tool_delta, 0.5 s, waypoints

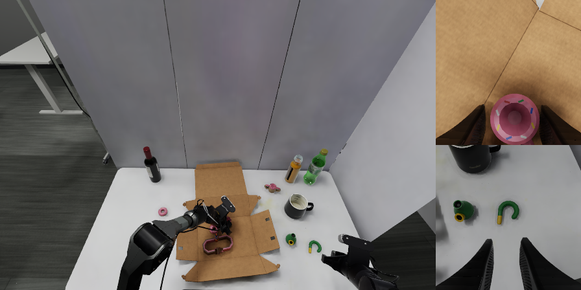R 396 730 224, 14 78 61, 96 3 -27, 21. L 44 915 424, 42 87 26, 56 -2 -83, 46. Camera 945, 1 71 71, 100 -1 0

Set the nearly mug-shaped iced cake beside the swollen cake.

R500500500500500500499 L505501499499501501494
